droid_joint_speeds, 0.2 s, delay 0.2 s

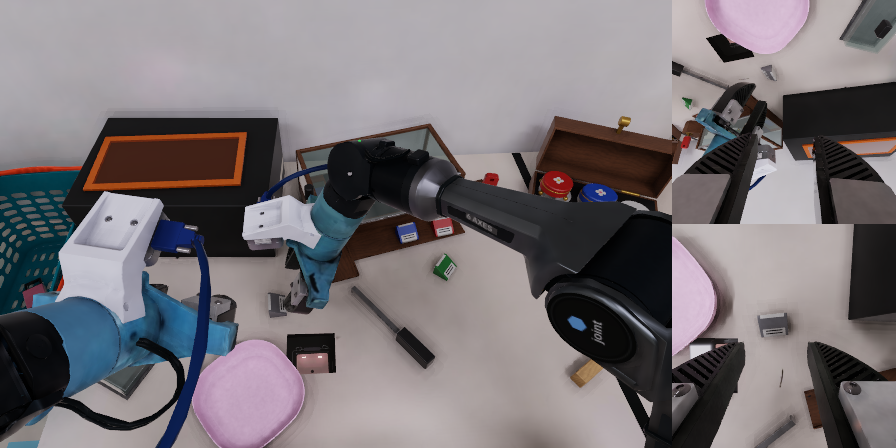R joints 37 116 -91 20 57 -60, 322 55 212, 1 39 -92, 100 -1 1, 54. L joints -61 54 -53 30 66 -51, 209 150 365, 62 -17 -77, 26 97 0, 48. Camera -15 15 752, 63 -4 -77, -6 -100 0

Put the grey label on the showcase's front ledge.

[-0.03, 0.01, 0.01, 0.03, 0.00, -0.02, 0.42, 0.00, 0.00, 0.00, 0.00, 0.00, 0.00, 0.50]
